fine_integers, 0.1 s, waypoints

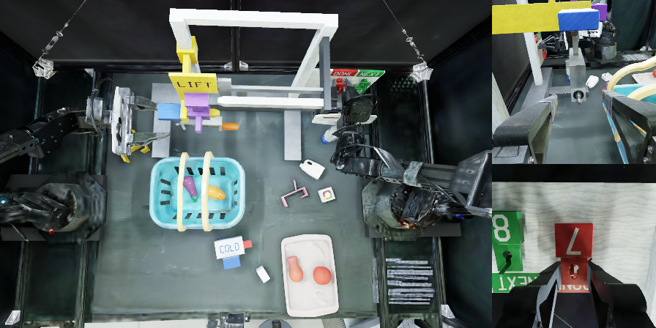R 304 -268 180, 100 -1 -10, 1 100 -1, 23. L 193 170 231, -1 -100 0, -100 1 0, 49. Camera 1 -1 899, 14 -3 -99, 0 -100 3
30449,-26848,18037,39,16681,-111,2322,19309,16989,23139,11990,-12168,12004,4869

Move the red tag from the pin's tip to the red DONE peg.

30677,-26752,17768,55,16674,-7,0,19290,17011,23242,11969,-12217,12013,5038
